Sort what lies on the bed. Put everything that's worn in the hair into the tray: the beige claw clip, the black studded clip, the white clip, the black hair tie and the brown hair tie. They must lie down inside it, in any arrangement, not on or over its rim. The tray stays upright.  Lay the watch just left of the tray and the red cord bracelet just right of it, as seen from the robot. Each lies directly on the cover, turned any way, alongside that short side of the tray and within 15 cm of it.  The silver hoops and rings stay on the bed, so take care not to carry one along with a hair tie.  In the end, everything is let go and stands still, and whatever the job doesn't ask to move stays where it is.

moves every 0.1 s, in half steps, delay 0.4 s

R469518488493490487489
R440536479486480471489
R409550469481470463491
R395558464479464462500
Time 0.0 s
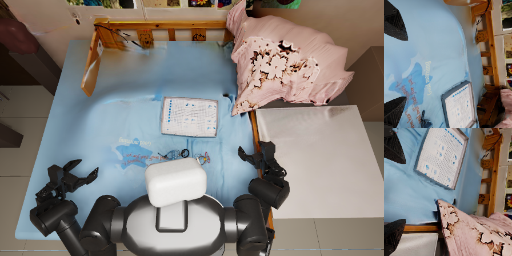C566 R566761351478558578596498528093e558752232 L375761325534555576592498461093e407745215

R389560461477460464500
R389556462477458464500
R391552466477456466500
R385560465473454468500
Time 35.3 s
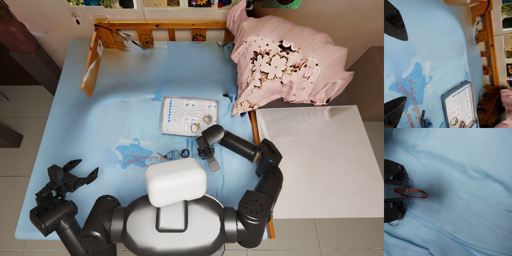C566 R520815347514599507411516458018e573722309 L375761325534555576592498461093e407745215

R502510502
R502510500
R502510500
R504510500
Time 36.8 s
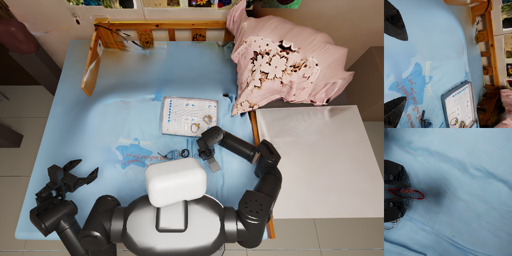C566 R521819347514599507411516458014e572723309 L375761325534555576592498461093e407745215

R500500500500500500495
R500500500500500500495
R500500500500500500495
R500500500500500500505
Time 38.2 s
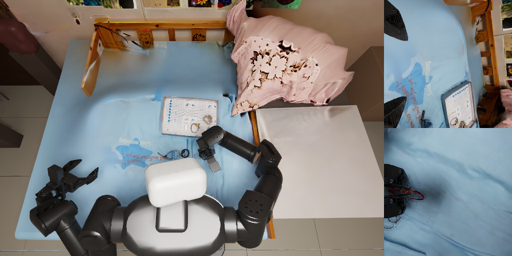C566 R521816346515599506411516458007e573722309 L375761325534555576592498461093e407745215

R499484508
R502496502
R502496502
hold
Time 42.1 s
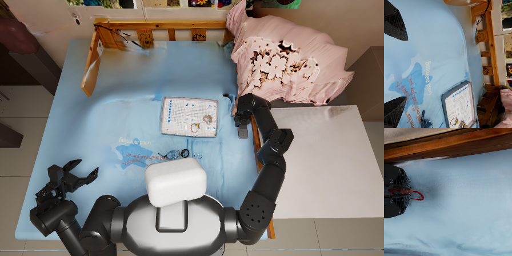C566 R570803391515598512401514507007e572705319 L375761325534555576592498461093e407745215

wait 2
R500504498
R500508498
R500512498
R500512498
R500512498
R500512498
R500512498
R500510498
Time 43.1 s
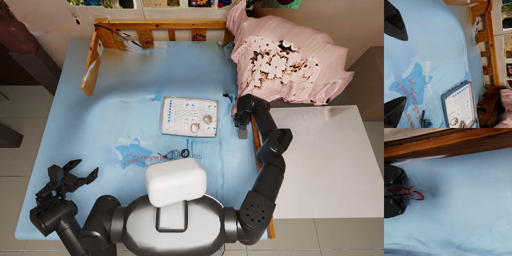C566 R569805391515598512401514507007e571705319 L375761325534555576592498461093e407745215

R500510498
R500500500
R500500500
hold
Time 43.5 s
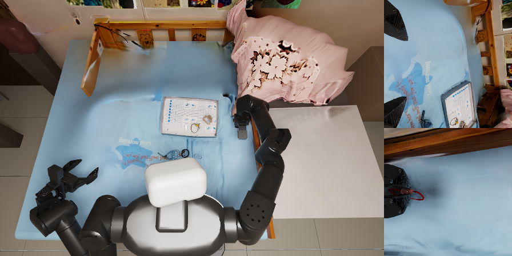C566 R569807391515598512401514507007e570706319 L375761325534555576592498461093e407745215

hold
hold
R500500500500500500514
R500500500500500500510
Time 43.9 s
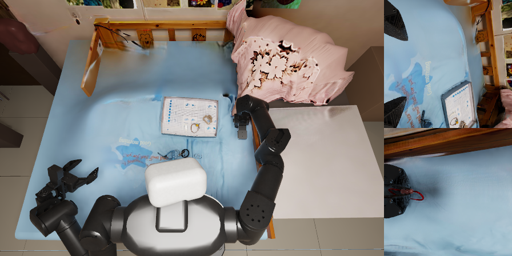C566 R569807391515598512401514507008e570706320 L375761325534555576592498461093e407745215

R500500500500500500507
hold
hold
hold
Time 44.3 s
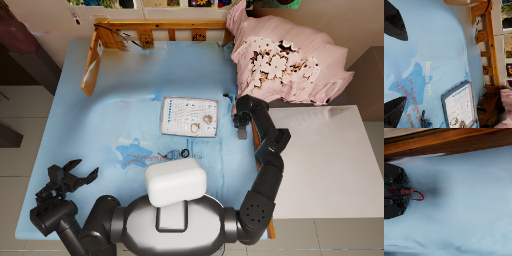C566 R569807391515598512401514507016e570706320 L375761325534555576592498461093e407745215

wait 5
R500468498 L531514510495506510479
R500436494502500502500 L560526517492514521479
R492416473511506507500 L598536526488524527483
R486412443517512509500 L611544530484528531493e438462479
R481438407519514513500 L625546530484532529500e410462501
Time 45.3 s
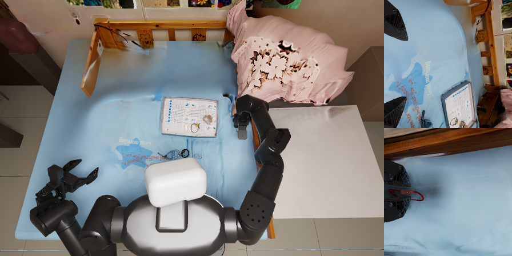C566 R569805390515598511401515507017e574706317 L376763326532558575592501461090e406743214

R472456392521512516500 L624550526482534529500
R476474394519510515500 L629548528482536527500
R479478407517510511500 L629542532482538527500
R482486429511506507500 L625542532482538525500
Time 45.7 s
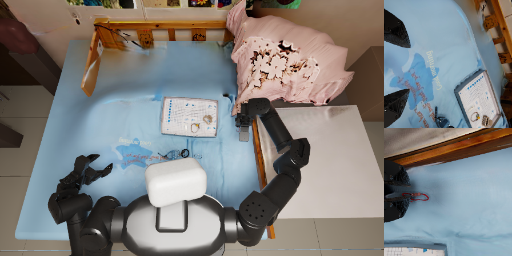C566 R567788382511597521402507517017e592705302 L394771332529571564583516446072e396739216

R488490447506504506500 L623542533484540523500
R494494474 L617544533484540523500
R499500490 L613544533482540523500
L613546535482540523500
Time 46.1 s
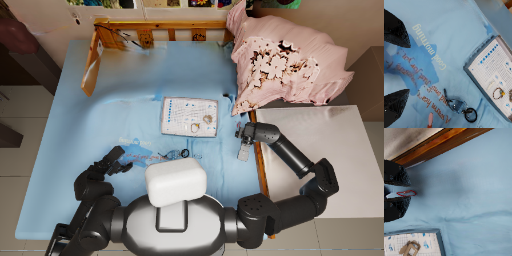C566 R563783364505594533403496525017e608701281 L418781338526584547564521426072e378736238

L613548537482540521500e582508654
L619556529477542520500
L607550538481540518500
L585552532483536513500
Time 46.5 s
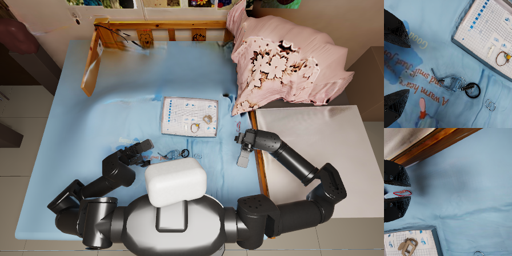C566 R562782361504594534404494526017e610699276 L440789345523593529539519410072e377735274

L564556523483532511500
L533552513487522509500e548510518
L515542507492516505500e530514502
L504528498494506500500
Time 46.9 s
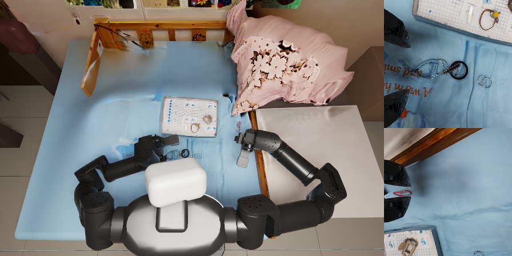C566 R562782361504594534404494526017e610699276 L463801350518598508510507401072e392736296

L500510498
hold
hold
hold
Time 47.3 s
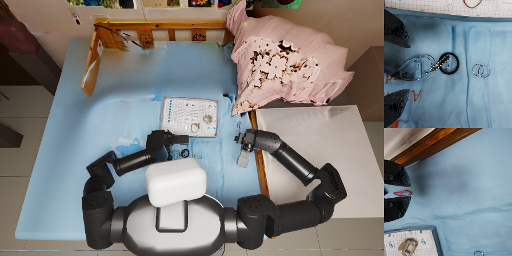C566 R562782361504594534404494526017e610699276 L467809351514599499497500400072e400737300

L506524500
L510548499
L508550493
L504542496
L504530500
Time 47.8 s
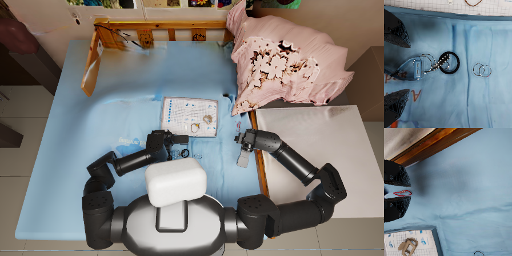C566 R562782361504594534404494526017e610699276 L468810352515599500497501400072e401738300

L502526498
L502514498
L500504498
hold
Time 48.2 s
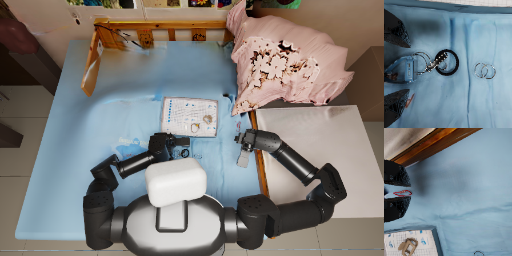C566 R562782361504594534404494526017e610699276 L469819352514599499497500400072e404740298

hold
L500500500500500500494
L500500500500500500494
L500500500500500500487
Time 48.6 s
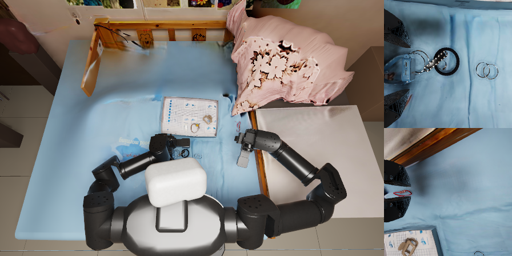C566 R562782361504594534404494526017e610699276 L469821351514599499497500400072e404741297

L500500500500500500487
L500500500500500500487
L500500500500500500487
L500500500500500500487
L500500500500500500487
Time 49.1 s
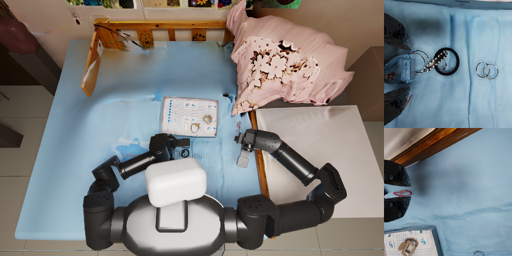C566 R562782361504594534404494526017e610699276 L469821351514599499497500400060e404741297

L500500500500500502487
L500500500500500502487
L500500500500500500494
L498500500500500500494
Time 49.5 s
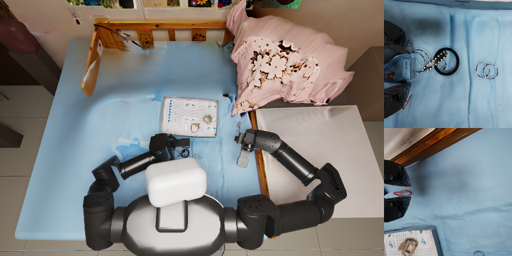C566 R562782361504594534404494526017e610699276 L469821351514599499497500400051e405741297

L498500500500500500494
L498502500500500500504
hold
hold
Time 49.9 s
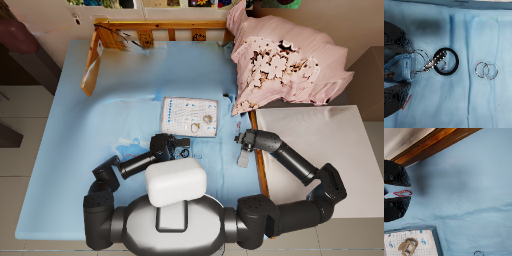C566 R562782361504594534404494526017e610699276 L469821351514599499497500400050e405741298

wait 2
L498490500
L498480500
L500466504
L502460504
L502444504
L502430504
L503452508
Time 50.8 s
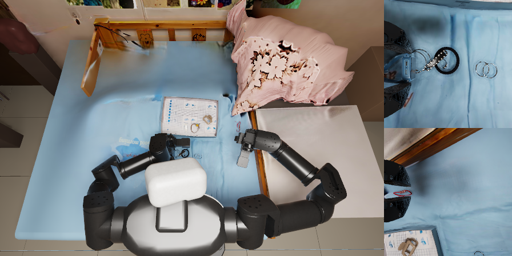C566 R562782361504594534404494526017e610699276 L469819351514599498498499400050e404740298

L503482508
hold
hold
L502496502
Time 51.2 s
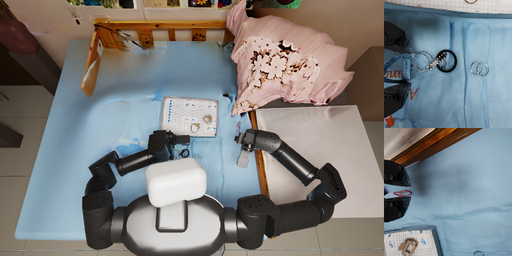C566 R562782361504594534404494526017e610699276 L469808351514599499498499400050e402737301

L502496502
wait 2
L480490532508516501500
L461484561514532505500
L433478593519540509500
L424474606519548511500
L414472613519548513500
L415472615519548515500
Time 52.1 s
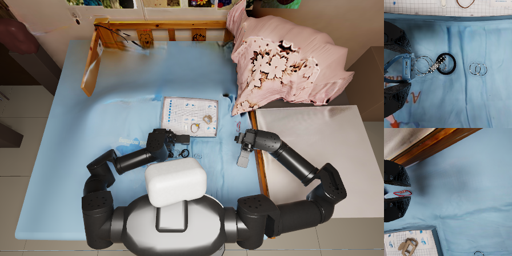C566 R562782361504594534404494526017e610699276 L466806357513599502485504401050e398733303

L416474611519548517500
L418472611519548517500
L418476609517548517500
L418480609516548519500
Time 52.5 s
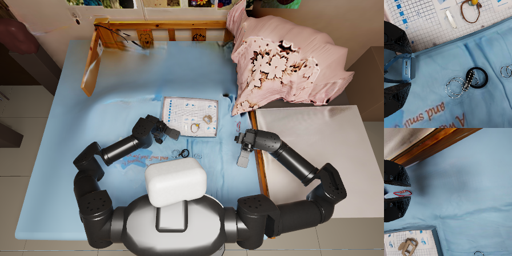C566 R562782361504594534404494526017e610699276 L452801378508599512448514416050e391723307

L438498583514540519500e541468537
L456512560511532515500e545482531
L482528527505522510500
L489526513503512508500
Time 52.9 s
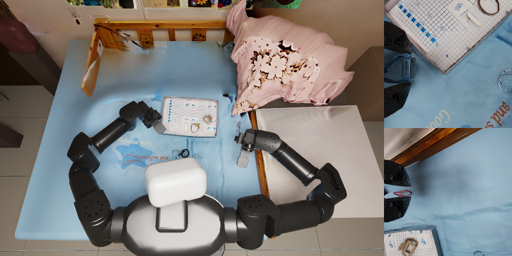C566 R562782361504594534404494526017e610699276 L437797400503597522419516444050e391714314

L500516502500506502500
L500504500
L500498502
hold
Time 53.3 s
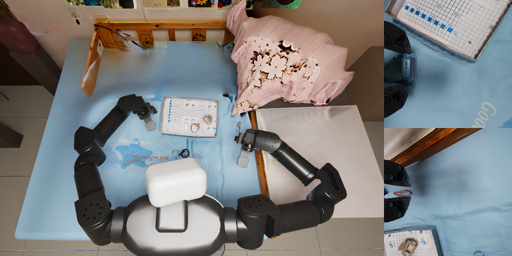C566 R562782361504594534404494526017e610699276 L431800408500596528410511459050e397710319

hold
L500504500
L500506500
L500508498
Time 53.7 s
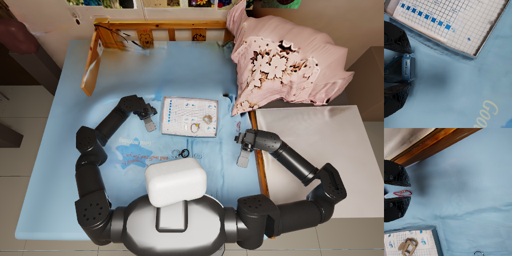C566 R562782361504594534404494526017e610699276 L431802408499596527409511460050e398710319

L500510498
L498512498
L498514496
L498514496
L500514496
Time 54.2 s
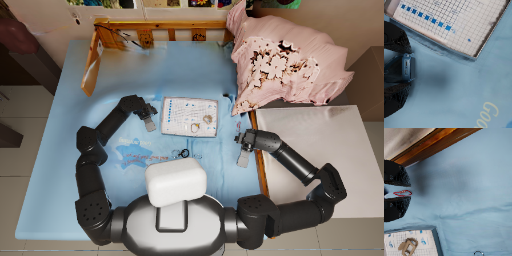C566 R562782361504594534404494526017e610699276 L432802408500596528409511460050e399710319

L500500500
hold
hold
hold
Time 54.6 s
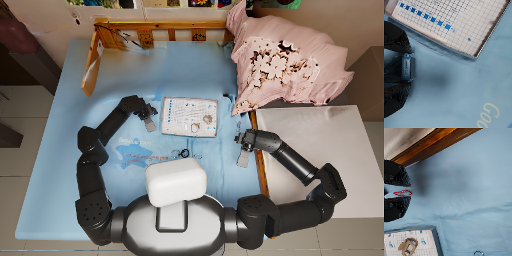C566 R562782361504594534404494526017e610699276 L431803408500596528409511460050e399711319

hold
L500500498500500500518
L500500498500500500518
L500500500500500500514
L498502500500500500505
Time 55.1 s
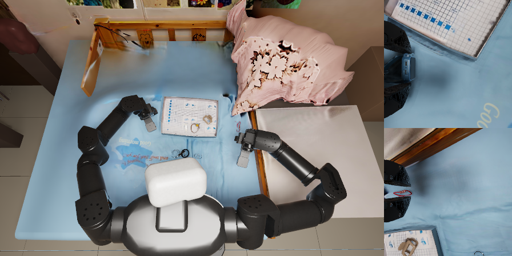C566 R562782361504594534404494526017e610699276 L431803408500596528409511460050e400710320

hold
hold
hold
hold
